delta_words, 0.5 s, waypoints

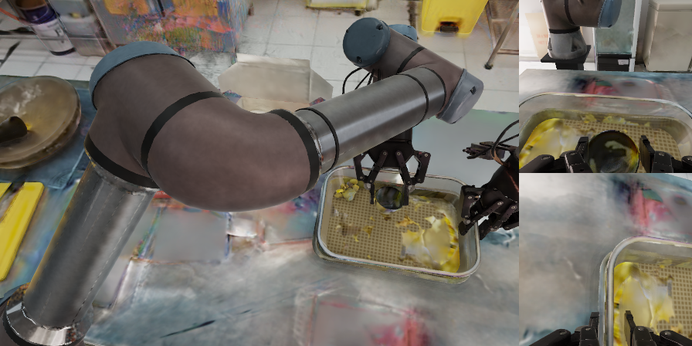R 338 698 305, -31 93 -22, -94 -27 21, 28. L 185 664 357, -8 59 -80, -99 3 12, 56. Camera 769, -8 83 55, 100 9 0

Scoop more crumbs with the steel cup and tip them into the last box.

R right 9 up 23 away 4 tipleft 1 open 20 L left 1 down 36 near 1 tipaway 0 close 39
